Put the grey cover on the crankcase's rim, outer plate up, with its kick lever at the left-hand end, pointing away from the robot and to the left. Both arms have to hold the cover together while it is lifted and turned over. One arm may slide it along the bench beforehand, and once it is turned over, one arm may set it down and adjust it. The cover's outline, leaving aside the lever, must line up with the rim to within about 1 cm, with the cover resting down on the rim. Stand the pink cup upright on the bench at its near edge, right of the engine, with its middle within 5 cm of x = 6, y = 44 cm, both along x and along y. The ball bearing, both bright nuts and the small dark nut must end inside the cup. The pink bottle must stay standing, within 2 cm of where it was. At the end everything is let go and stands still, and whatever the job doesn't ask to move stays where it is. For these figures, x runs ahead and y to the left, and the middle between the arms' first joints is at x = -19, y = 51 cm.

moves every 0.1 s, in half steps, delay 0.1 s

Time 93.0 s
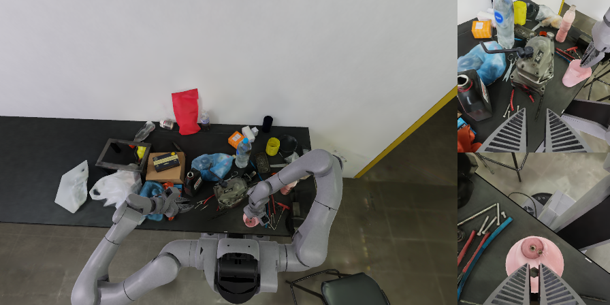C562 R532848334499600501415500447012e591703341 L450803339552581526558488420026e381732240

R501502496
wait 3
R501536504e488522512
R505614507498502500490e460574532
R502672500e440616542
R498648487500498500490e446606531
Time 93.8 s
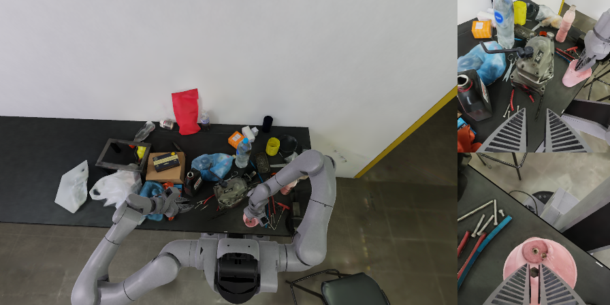C562 R533863336499600501415500448012e587710344 L450803339552581526558488420026e381732240

R495572483e471554513
R494518489
hold
hold
hold
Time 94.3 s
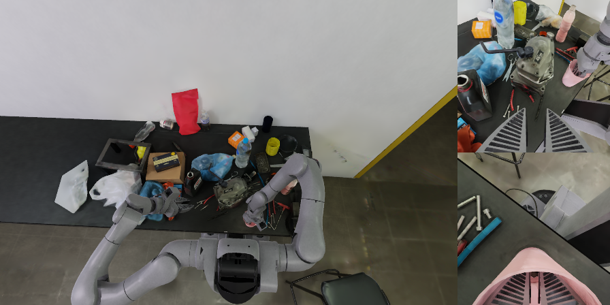C562 R533876334499600501415500447012e581722347 L450803339552581526558488420026e381732240

R498500502500500500514
R500500500500500500507
R500500500498500500505
hold
hold
hold
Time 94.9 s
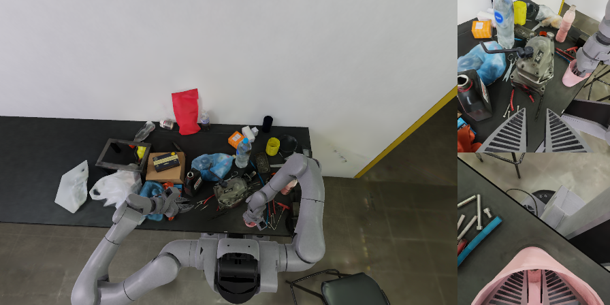C562 R533877334499600501415500447019e581720347 L450803339552581526558488420026e381732240

R498452500
R498404500
R502382511
R504380513
R528388525504500501510
